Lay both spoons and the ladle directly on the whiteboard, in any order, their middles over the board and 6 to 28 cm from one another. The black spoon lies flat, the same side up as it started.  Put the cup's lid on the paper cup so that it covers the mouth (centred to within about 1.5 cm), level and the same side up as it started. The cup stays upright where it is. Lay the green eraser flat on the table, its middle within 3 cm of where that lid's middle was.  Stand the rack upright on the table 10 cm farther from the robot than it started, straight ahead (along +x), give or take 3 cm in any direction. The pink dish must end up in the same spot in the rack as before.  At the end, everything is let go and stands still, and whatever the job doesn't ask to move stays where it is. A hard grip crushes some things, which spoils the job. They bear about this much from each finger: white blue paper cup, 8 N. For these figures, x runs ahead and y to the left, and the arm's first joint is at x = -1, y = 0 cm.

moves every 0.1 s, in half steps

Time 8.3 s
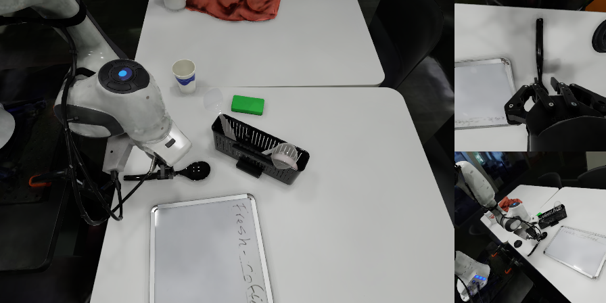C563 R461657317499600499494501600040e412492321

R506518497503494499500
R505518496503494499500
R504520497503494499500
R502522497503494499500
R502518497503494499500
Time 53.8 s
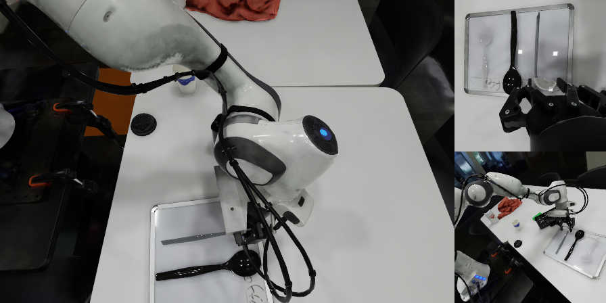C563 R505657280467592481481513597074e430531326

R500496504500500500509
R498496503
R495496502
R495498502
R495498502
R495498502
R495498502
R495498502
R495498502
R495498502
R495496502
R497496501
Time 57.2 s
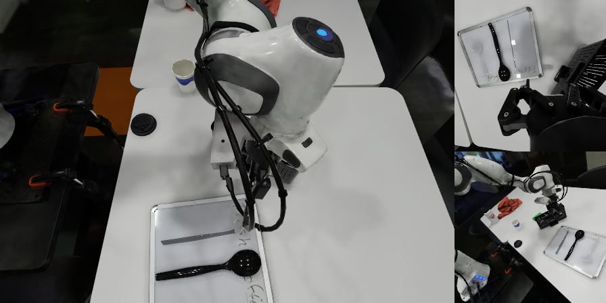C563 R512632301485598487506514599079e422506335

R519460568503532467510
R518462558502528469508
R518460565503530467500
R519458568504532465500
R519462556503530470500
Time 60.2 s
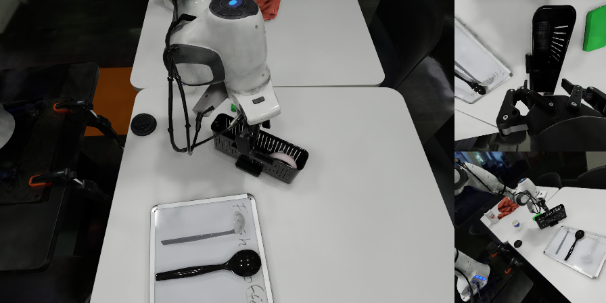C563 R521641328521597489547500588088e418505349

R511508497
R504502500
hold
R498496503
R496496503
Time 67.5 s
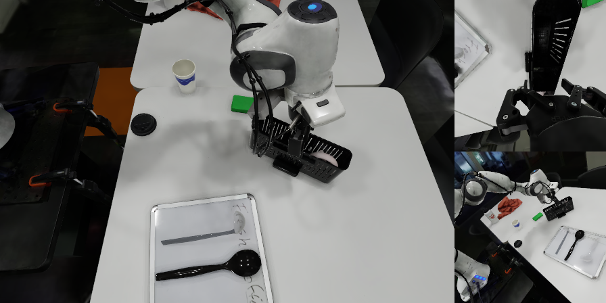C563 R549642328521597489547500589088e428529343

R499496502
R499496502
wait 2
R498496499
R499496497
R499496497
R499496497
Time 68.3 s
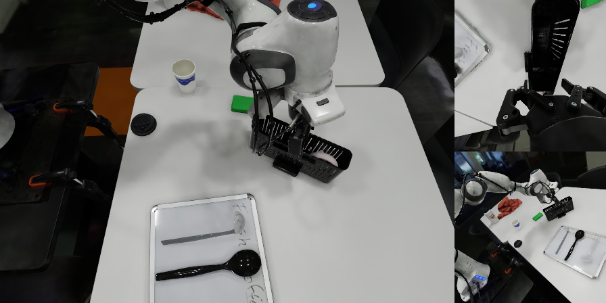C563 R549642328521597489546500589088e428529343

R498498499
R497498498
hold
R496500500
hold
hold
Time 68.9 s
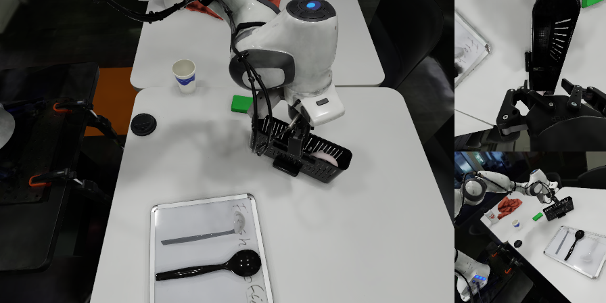C563 R549642328521597488546500589088e428528344

hold
hold
hold
hold
R496466503
R493434505
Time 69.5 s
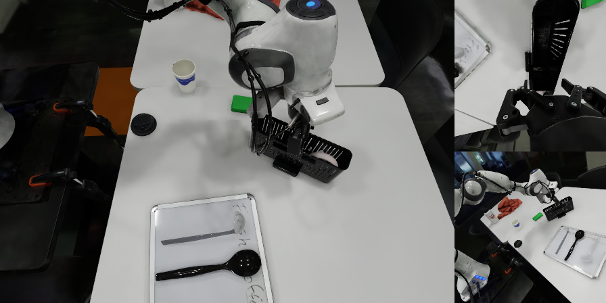C563 R549640328521597488547500589088e427527344

R466430520503504502500
R439438535504508505500
R414458546505510507500
R402482552504512509500
R399498553505512507500
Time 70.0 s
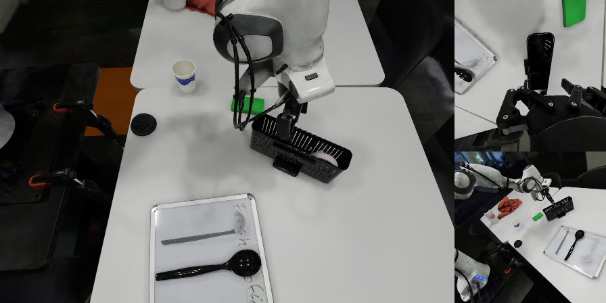C563 R540631335519598489551499586088e422514349

R400506551505512507500
R419506537504510505500
R421504534504512505500
R423502535505512503500
R417504541507514504500
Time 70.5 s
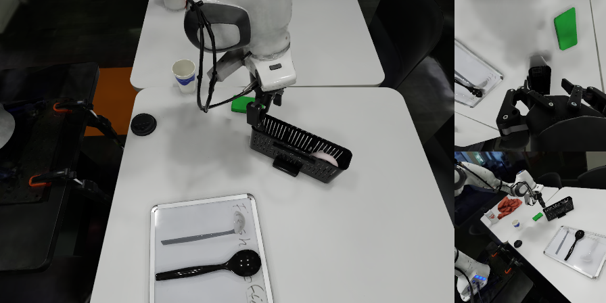C563 R525634343514598490557500582088e417505354

R432502535505512503500
R429500533507512504500
R423500530507512504500
R416502531507514504500
R431500525505512503500
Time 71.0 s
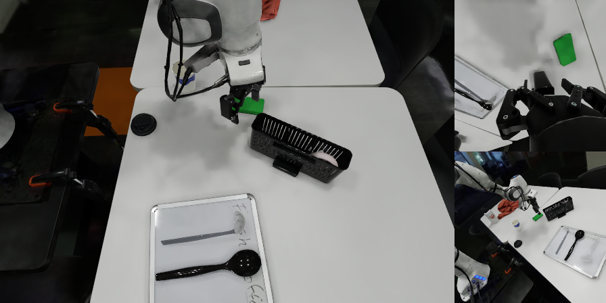C563 R510636349510599491563500578088e411499357

R426500525506512501500
R424500521506512501500
R415502521508514502500
R430498518508512502500
R429498515508512502500
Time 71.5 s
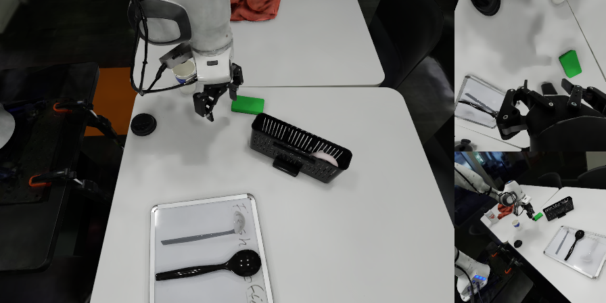C563 R494638351507599492568501573088e406493359

R426498513508512502500
R417500513508512502500
R433498513508510502500
R431500512508510502500
R430500511508512502500
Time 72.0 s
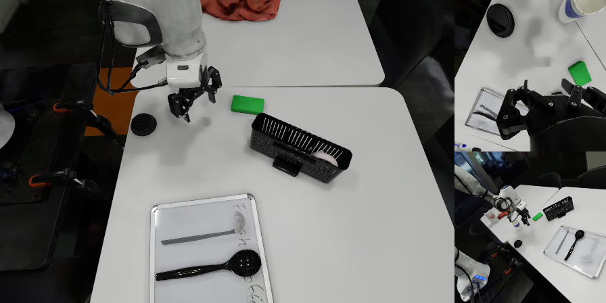C563 R479640352503600494573501569088e401488358

R422502509508514502500
R438500509507512499500
R436502512507510499500
R435504514507510499500
R425508515509510500500
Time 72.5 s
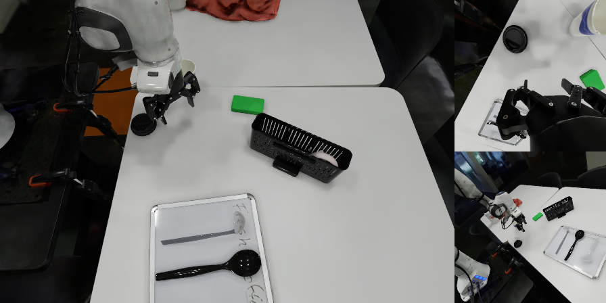C563 R463643351501600496577502564088e398485357

R442506513507508499500
R444510514507508499500
R446516515507506499500
R437522518507506499500
R453518515507504499500
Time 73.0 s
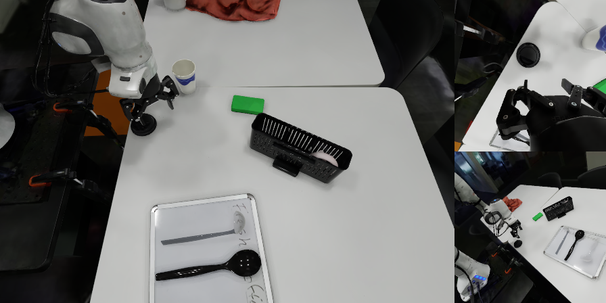C563 R447648353499600497580503560088e397483356

R453524517505502498500
R456530521506500497500
R450540524506500497500
R460538521
R475550516
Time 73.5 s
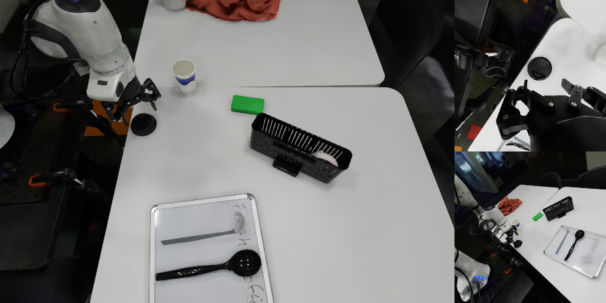C563 R434652356500600498581501559088e400485353

R489556515
R498558515
R503558515
R507552516
R517542519
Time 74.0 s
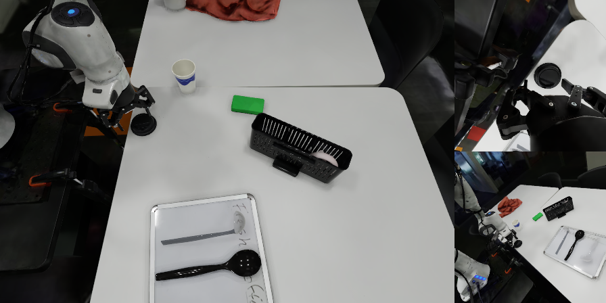C563 R428659356500600498581502559088e408491351

R523538520
R529534518
R529534518
R530536517
R530538517
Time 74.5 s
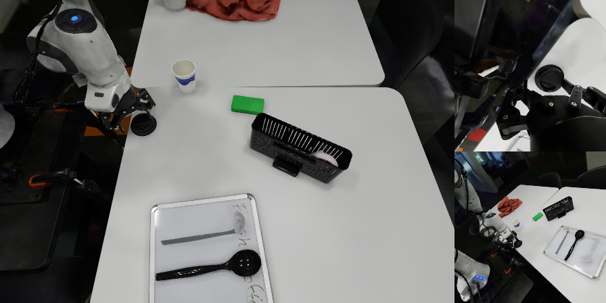C563 R428663356500600498581502559088e411495350

R529536518
R529532518
R525528516
R525528516506498501500
R525528516506498501500
R524528518
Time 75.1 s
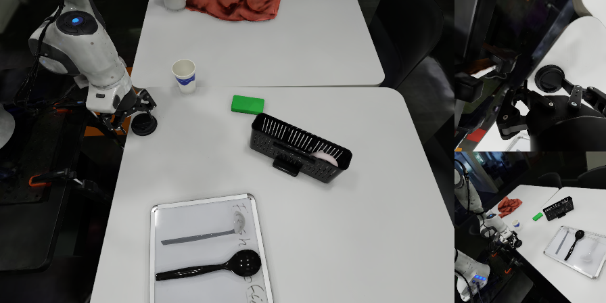C563 R429663356501600498581501559088e412496350

R524528518
R521528516
R517528514
R515528513
R515528513
R515528513
R521528516
R525528521
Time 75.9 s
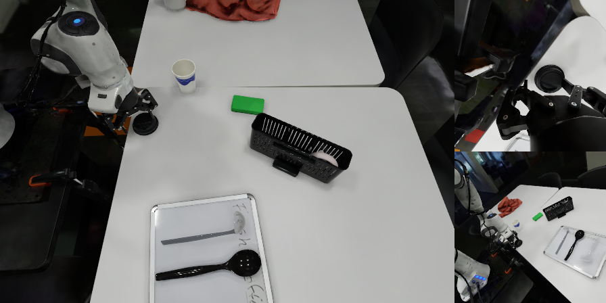C563 R430664356501600499580500559088e413496349

R525528521
R521528519
R516528516
R514528515
R513528514
R513528514
R513528514
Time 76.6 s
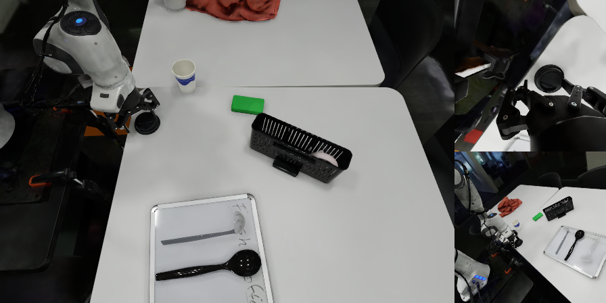C563 R431664357502600499581499559088e413497349

R513528514503500504460
R513528514503500504460
R511528513503500504460e514524508
R503534506501500507460
R495540502500502509460
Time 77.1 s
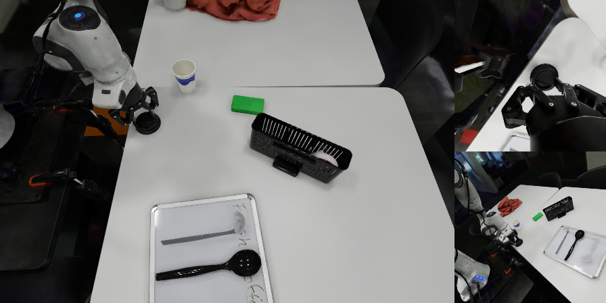C563 R434661358504600500580497561050e411495349

R490544501501502510460
R496544507501504510460e522536510
R500546512501504510465
R504546514501504510476
R510546519502504508486e525540512
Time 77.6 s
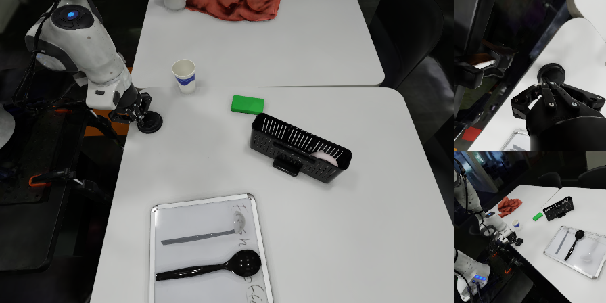C563 R431660356503600499579498561002e410494349

R512546520504504509500
R510546519502504508500
R510546519502502508500
R510546519503502506500
R510546519503502506500
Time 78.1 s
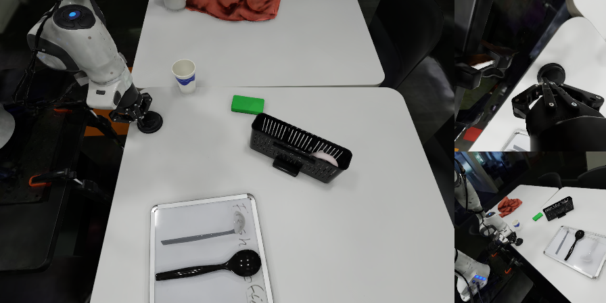C563 R431660356503600498580498560000e410494349

R510546519503502506500
R510546519503502506500
R510546519503502506500
R510546519503502506500
R510544519503502506500
R510544519503502506500
R510546519503502506500
R510544519503502506500
R510546519503502506500
R510546519503502506500
R510544519503502506500
R510544519503502506540
R510546519503502506540
R508546518502502508540
R505546516502502508540
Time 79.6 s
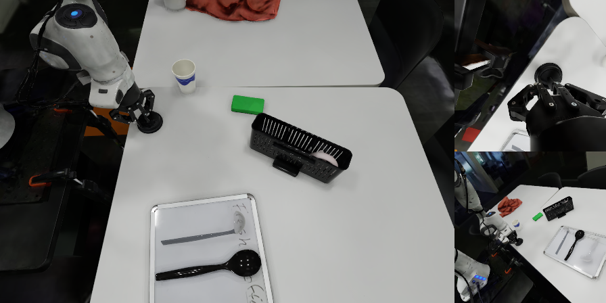C563 R434660358504600499580497560027e411494349

R496546511501502510540
R490546506501502510540
R483544502500502512540
R482542499500502512537
R484538500501502510527
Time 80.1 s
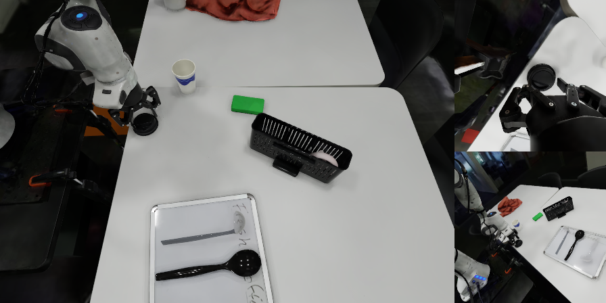C563 R434662359503600500580497560075e412496350

R488534500501500510518
R491528500501500507508
R501518503
R515504506
R520492509
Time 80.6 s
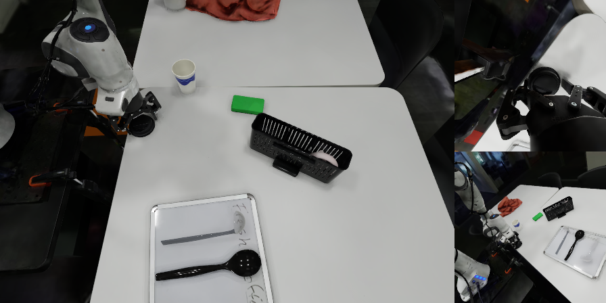C563 R431668358499600499580501560088e415500350

R516486509
R507486504
R500486500
R497486501
R496488500
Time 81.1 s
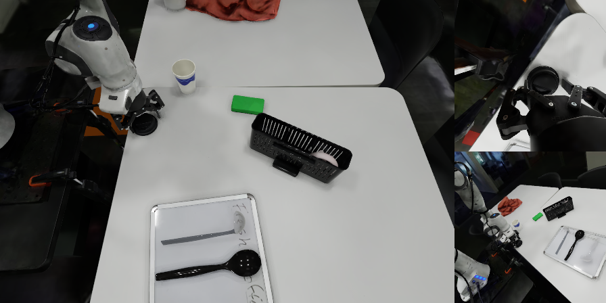C563 R434667359500600500580500559088e414500350

R494490499
R492494498
R494498499
R496500500
hold
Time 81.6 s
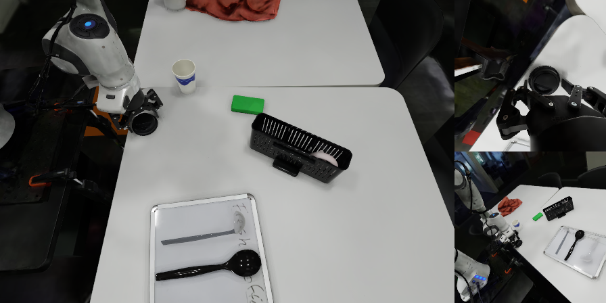C563 R432666358500600500580500560088e414499350

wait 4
R502506501
R500512500
R500512500
R500512500
R500512500
R500512500
R502512501
R504510500
R506506501501502498460
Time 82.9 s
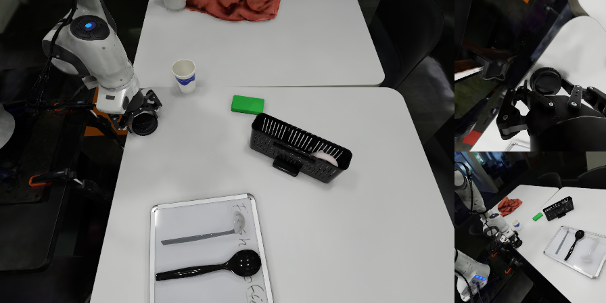C563 R432667359499600500580501560086e414499350

R507504499501502498460
R505502498501502498460
R504500500500500500460
R502502501500500500460
R500502500500500500460
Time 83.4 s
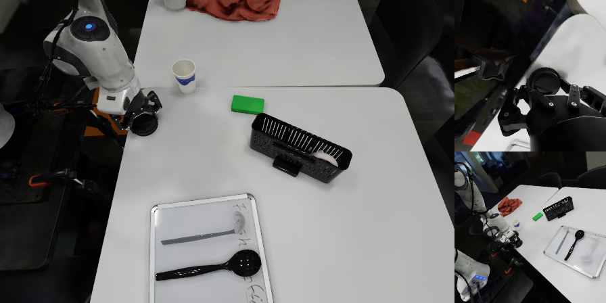C563 R432667359500600500581500559079e414499350

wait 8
R500468500
R501434503
R515392518
R525356537
R542342572
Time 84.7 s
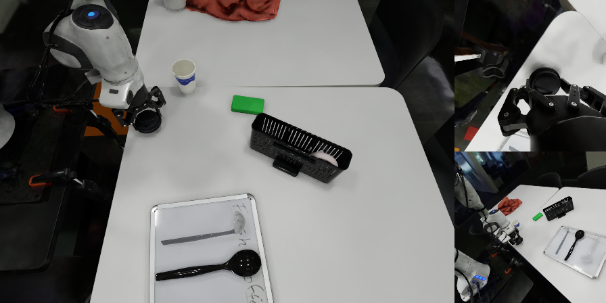C563 R438659358501600498580501560079e406492355

R522370575
R522384591
R530400586504500505490
R550400586502502505490
R567396597503502506490
